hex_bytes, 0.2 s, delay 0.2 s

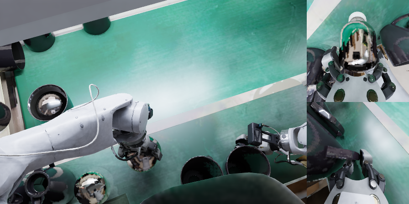R 300 961 186, -80 59 4, 17 17 97, 10. L -35 877 141, 13 96 -23, 96 -18 -20, 107. Camera 1018, 0 94 34, 100 0 0

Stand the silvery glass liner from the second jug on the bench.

8057FD7FB7F48057F4B506A78398D984C6316F372A
